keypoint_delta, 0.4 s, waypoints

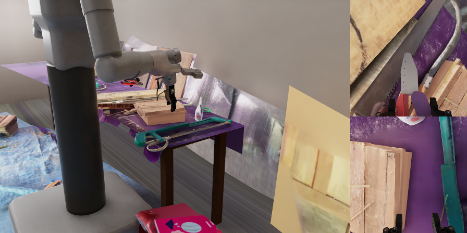R -20 390 1302, 2 89 45, 38 41 -83, 42. L -231 363 1674, 58 82 -5, 76 -56 -33, 50. Camera 500, 0 32 95, 100 0 0

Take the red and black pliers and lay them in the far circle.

R491520505517546422541498413 L476518576396561586452492560
